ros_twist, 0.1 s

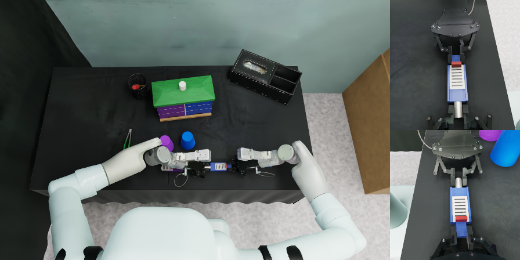R 345 -189 15, 0 77 -64, 100 0 0, 16. L 343 -82 15, 2 -70 -71, -100 -2 0, 14. Camera 46 -43 1177, 37 0 -93, 0 -100 -1

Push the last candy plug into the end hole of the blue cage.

right_twist: {linear: {x: 0.000, y: 0.000, z: 0.000}, angular: {x: 0.00, y: 0.00, z: 0.00}}
right_gripper: {position: 0.000}
left_twist: {linear: {x: 0.000, y: 0.000, z: 0.000}, angular: {x: 0.00, y: -0.04, z: -0.01}}
left_gripper: {position: 0.034}
